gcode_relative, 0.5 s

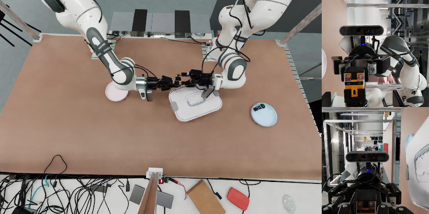R 477 114 299, 2 100 -1, -1 -1 -100, 29. L 447 132 310, -2 -100 0, 0 0 100, 89. Camera 835 27 933, -33 0 -95, -2 100 0

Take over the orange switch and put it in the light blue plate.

T1 G91 G1 X0.4 Y-0.3 Z-0.1 A0.0 B0.0 C0.0 S0.0
T2 G91 G1 X0.3 Y1.3 Z-7.3 A0.0 B0.3 C-0.1 S46.2
